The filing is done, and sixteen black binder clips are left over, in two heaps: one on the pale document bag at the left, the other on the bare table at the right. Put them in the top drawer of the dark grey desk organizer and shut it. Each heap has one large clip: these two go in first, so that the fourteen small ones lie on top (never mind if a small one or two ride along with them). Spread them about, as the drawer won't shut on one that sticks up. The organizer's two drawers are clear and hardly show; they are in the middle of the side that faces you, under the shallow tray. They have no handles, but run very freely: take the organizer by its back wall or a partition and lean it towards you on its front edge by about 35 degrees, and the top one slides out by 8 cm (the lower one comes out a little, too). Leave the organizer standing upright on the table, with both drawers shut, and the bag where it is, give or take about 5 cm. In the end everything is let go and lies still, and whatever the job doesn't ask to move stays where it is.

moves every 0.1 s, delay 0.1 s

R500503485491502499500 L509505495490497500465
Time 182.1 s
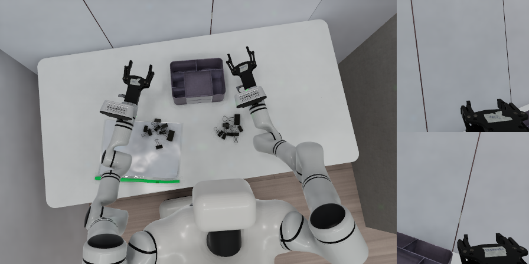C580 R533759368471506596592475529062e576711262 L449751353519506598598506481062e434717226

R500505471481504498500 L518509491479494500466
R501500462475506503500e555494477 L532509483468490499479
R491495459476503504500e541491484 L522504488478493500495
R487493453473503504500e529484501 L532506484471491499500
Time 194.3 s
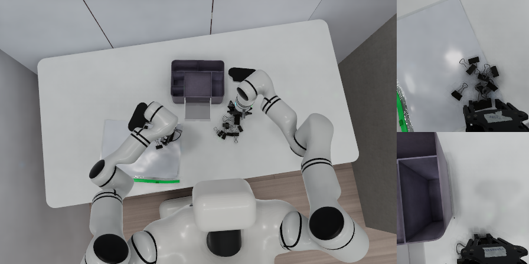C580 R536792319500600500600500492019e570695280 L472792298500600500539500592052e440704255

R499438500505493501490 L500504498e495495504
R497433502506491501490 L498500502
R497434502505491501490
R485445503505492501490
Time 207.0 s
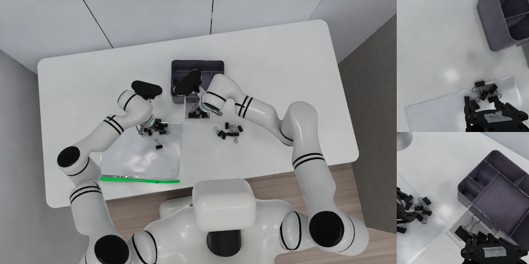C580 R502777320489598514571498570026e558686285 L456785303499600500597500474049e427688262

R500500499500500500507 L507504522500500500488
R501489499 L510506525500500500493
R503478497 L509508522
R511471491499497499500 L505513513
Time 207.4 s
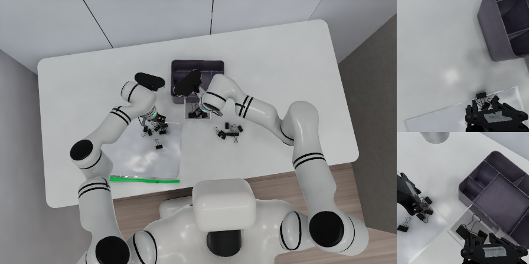C580 R502774320489598514571498570033e559685286 L458787311499600499596501473037e434688266

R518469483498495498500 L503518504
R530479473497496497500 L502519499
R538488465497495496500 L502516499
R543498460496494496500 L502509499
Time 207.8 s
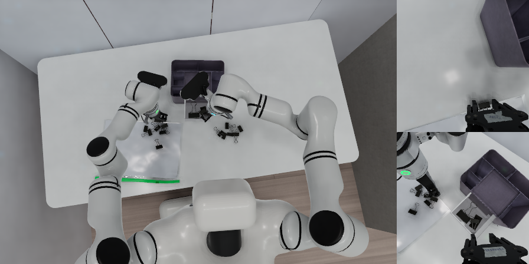C580 R511764311491599510567498574032e568681287 L458793314499600499596501474037e442689267

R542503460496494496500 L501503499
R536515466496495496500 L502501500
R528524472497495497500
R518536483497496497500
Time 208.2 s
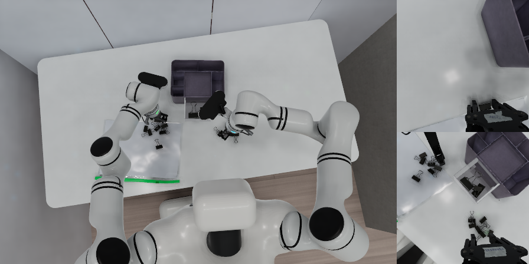C580 R526767297496600505561499579032e580684285 L459795314499600499597501474037e444690267

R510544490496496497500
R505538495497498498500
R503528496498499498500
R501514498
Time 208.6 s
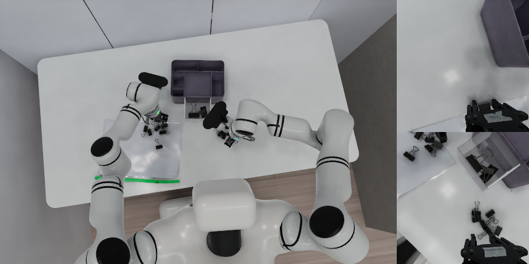C580 R530782294499600501557500582032e581690281 L459795314499600499597501474037e444690267

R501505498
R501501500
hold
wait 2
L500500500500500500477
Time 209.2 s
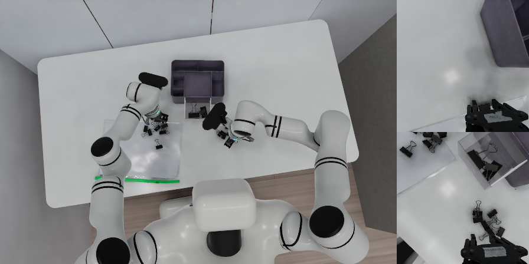C580 R530785293500600500557500582032e580692281 L459795314499600499597501474037e444690267

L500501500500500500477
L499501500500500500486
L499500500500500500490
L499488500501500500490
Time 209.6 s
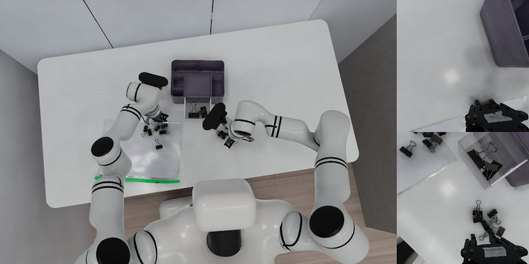C580 R530785293500600500557500582032e580692281 L459795314499600499597501474025e443689267

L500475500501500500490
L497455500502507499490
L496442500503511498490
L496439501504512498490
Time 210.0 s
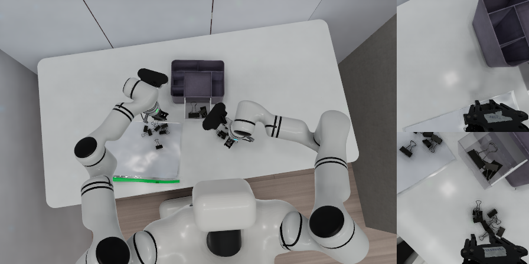C580 R530785293500600500557500582032e580692281 L460782313501600501595499469025e434685267

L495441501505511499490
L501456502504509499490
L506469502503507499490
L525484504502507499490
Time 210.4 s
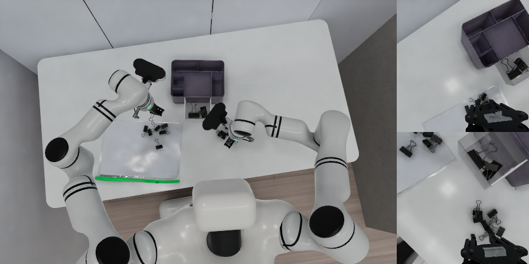C580 R530785293500600500557500582032e580692281 L461761314504600506590499456025e425676267

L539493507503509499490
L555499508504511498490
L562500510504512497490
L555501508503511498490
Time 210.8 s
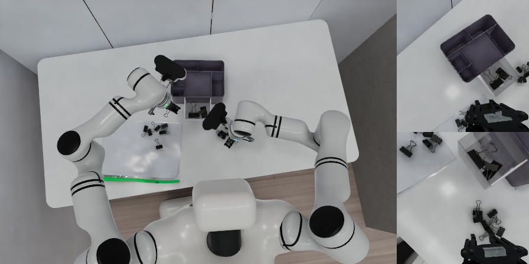C580 R530785293500600500557500582032e580692281 L478758317508599510583499444025e432675270

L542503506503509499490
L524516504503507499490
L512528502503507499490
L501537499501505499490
